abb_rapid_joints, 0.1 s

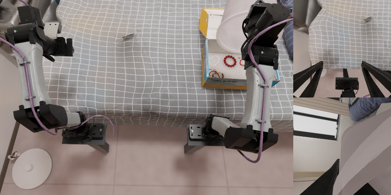R joints -9 61 76 -20 6 83, 349 -385 991, 96 -26 -9, -12 -10 -99, 10. L joints 14 74 91 -80 6 11, 270 357 827, 46 1 -89, 2 -100 0, 90. Camera -212 -4 1470, 39 1 -92, 1 -100 0
T_ROB_R: MoveAbsJ [-9.3,61.4,76.2,-19.8,6.0,83.0], vmax, fine, tool0;
T_ROB_R: g_MoveTo 10.5;
T_ROB_L: MoveAbsJ [13.8,73.9,90.7,-80.1,5.9,11.2], vmax, fine, tool0;
T_ROB_L: g_MoveTo 89.6;

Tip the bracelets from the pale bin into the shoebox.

T_ROB_R: MoveAbsJ [-0.9,68.3,96.5,-47.0,15.5,78.3], vmax, fine, tool0;
T_ROB_R: g_MoveTo 0.0;
